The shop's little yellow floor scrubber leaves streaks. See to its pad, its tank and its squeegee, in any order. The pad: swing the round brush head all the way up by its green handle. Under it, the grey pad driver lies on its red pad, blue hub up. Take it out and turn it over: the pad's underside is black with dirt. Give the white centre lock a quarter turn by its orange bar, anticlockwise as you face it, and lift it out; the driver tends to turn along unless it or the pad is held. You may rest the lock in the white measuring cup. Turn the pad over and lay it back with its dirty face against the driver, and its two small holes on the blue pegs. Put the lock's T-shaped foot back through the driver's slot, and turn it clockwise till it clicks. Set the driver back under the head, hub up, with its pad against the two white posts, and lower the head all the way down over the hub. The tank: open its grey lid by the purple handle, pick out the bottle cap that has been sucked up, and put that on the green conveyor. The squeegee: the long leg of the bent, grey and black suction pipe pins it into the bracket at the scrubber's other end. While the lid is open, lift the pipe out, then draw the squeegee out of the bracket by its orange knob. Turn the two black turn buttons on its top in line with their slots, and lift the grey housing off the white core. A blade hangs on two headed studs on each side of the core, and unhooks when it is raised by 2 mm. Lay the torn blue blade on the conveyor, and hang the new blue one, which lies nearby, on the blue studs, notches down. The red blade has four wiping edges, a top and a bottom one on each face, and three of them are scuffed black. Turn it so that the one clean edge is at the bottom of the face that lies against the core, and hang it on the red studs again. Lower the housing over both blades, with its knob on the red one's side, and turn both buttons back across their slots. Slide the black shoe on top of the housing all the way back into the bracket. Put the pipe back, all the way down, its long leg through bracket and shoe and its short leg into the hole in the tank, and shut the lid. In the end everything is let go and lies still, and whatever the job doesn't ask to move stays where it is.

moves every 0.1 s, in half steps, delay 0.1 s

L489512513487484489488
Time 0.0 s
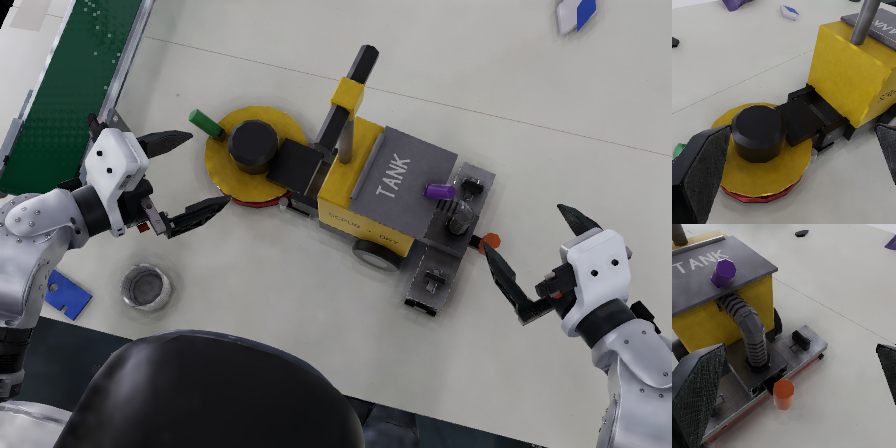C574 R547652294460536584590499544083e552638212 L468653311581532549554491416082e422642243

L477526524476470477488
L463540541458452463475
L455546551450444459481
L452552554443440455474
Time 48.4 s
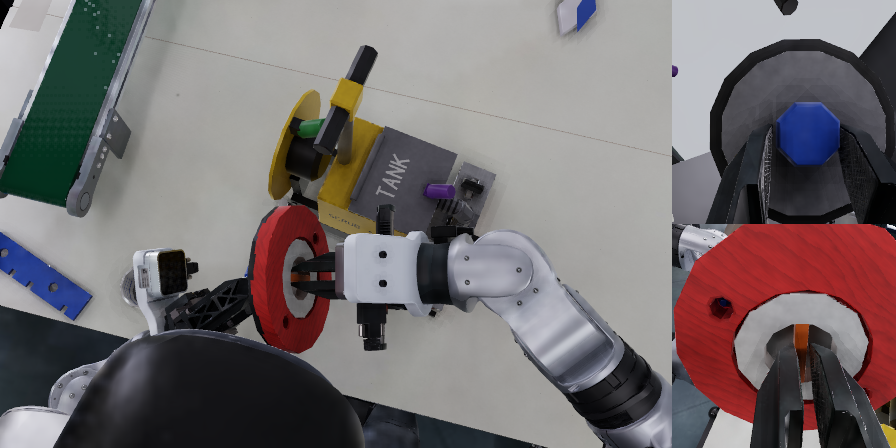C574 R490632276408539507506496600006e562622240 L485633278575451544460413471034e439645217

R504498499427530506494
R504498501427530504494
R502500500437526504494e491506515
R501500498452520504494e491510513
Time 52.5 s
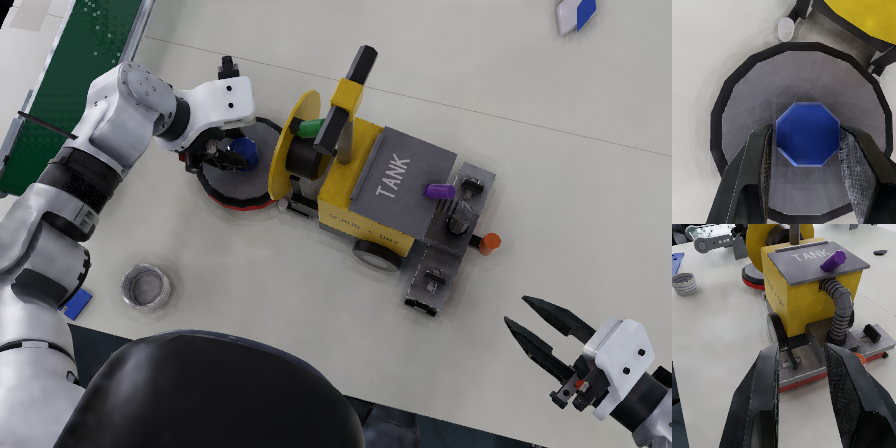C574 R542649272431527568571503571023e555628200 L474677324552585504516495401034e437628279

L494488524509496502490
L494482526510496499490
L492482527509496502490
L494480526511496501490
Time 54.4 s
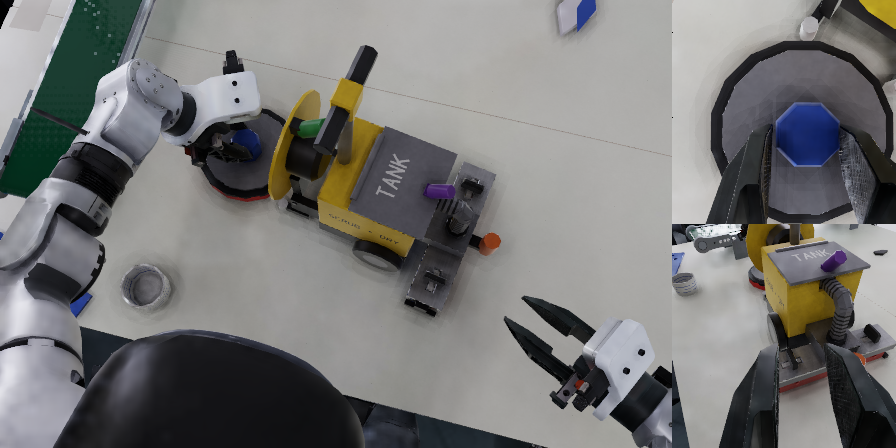C574 R542649272431527568571503571023e555628200 L474679327551586508518499402034e440628280

L512518491498502499490
L514518488
L514514488
L512510489
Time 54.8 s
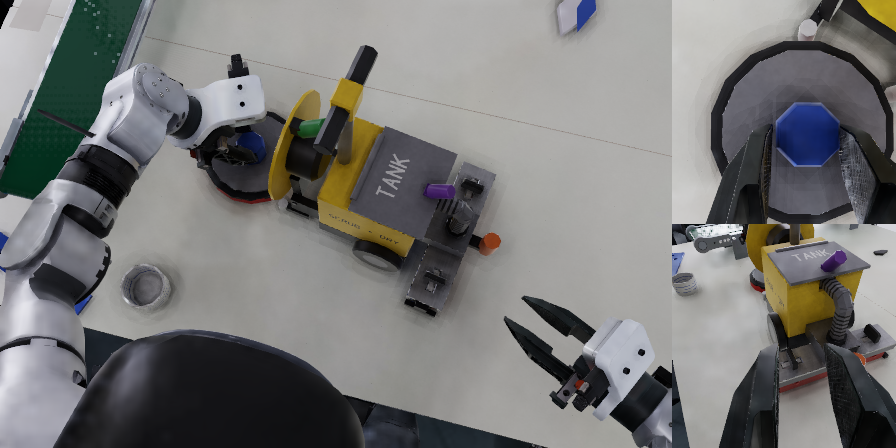C574 R542649272431527568571503571023e555628200 L476680327551585508518499402034e441629280

L508508490
L506508490
L504508491
L504508491
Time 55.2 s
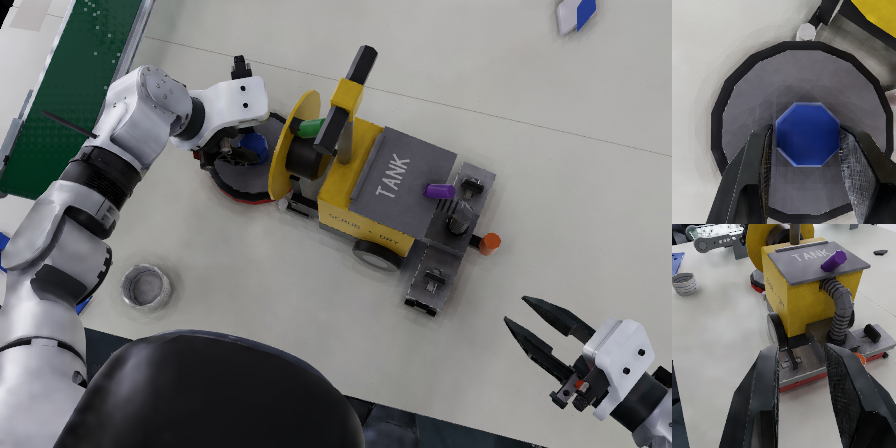C574 R542649272431527568571503571023e555628200 L477680327551585508518499402034e441629280

L504508491
L502506493
L503504495
L501504496
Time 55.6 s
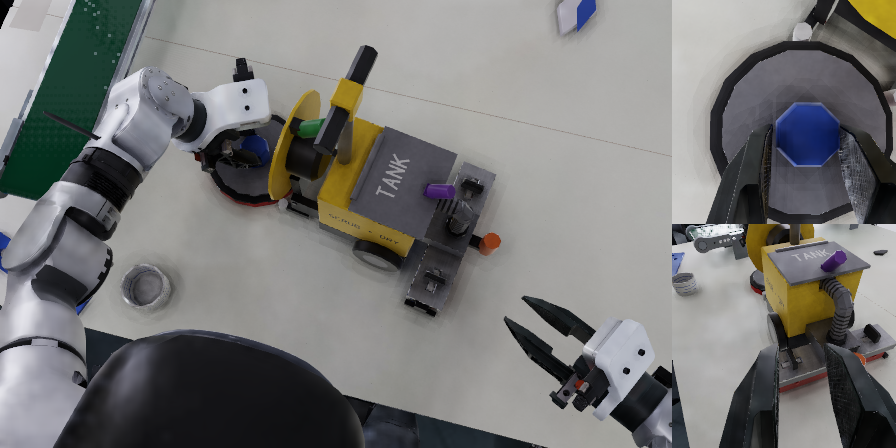C574 R542649272431527568571503571023e555628200 L477681326551586508518499402034e441629280

L501504496
L501504496
L501504496
L501504498
L501502498
L500502498
L501502498498500500514
L501502498498500500511
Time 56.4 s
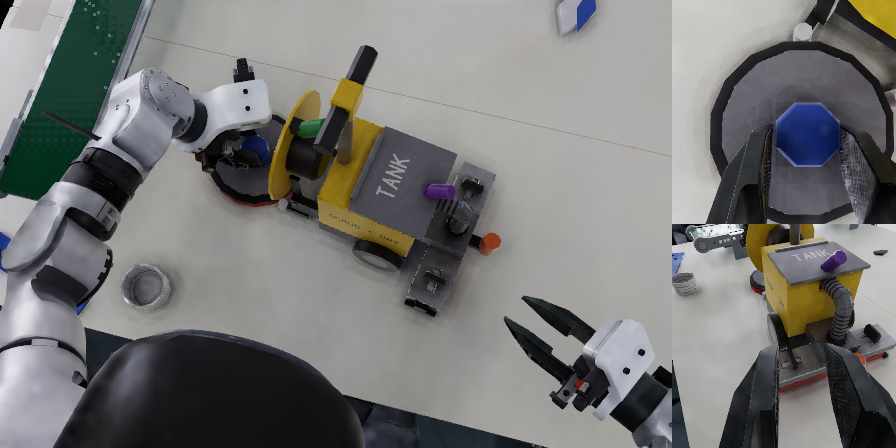C574 R542649272431527568571503571023e555628200 L477681326551586507517498402036e441629280

L498500500498500500508
L493496506
L495496505
L500494506
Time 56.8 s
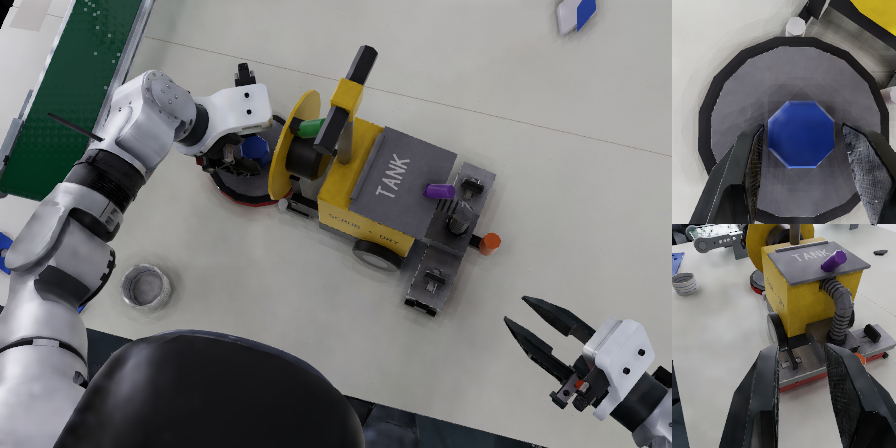C574 R542649272431527568571503571023e555628200 L477682325551586506518496402044e441629280

L488472503506500499500
L475452498506500499500
L474428472526498487500
L475420451545496476500
